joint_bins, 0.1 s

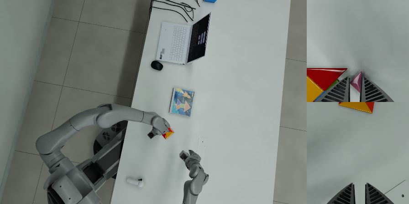R joints 38 -72 -125 -103 13 -15 57, 533 -323 83, 17 15 -97, 97 17 19, 17. L joints -29 -4 131 -59 -11 -33 -54, 495 -60 23, 0 0 -100, 0 100 0, 18. Camera 456 -37 1477, 9 10 -99, 76 -65 0

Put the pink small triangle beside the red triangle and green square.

128 128 128 128 128 128 128 37 129 127 128 130 128 128 128 30
